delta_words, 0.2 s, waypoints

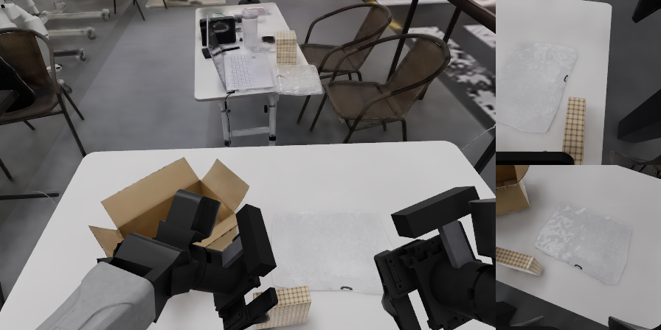R 217 439 181, -19 76 62, 93 -6 37, 74. L 1 512 215, 76 64 13, 19 -2 -98, 74. Camera 655, -2 70 72, 100 3 0

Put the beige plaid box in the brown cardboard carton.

R right 40 up 11 near 12 tipaway 4 cw 14 tipleft 2 L right 13 down 3 away 1 tipaway 1 cw 5 tipright 2
